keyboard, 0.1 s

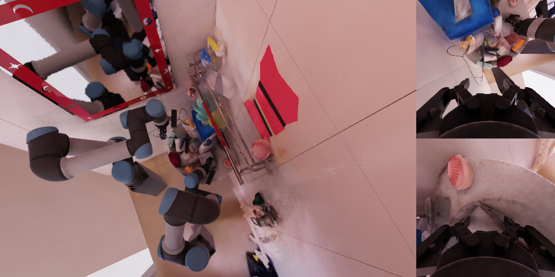R 20 1528 254, 39 81 44, -32 57 -76, 85. L -230 1214 402, -2 100 0, 3 0 -100, 85. Camera 1527, 0 96 27, 100 0 0

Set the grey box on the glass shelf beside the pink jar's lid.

R> a1 r2 w1 k1 q3 l1
